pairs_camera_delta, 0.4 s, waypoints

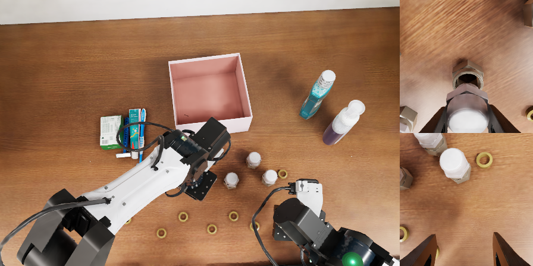R 194 173 801, -11 -16 98, 99 6 12, 45. L -19 123 844, 3 35 93, 84 50 -22, 31. Camera 894, -2 -37 -93

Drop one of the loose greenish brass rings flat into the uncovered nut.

R: position x=-16 y=+10 z=-2 rotation rx=+0.3 ry=-4.4 rz=-20.8 grip=-1 | L: position x=-21 y=+13 z=-33 rotation rx=-2.7 ry=-1.9 rz=+0.9 grip=-12
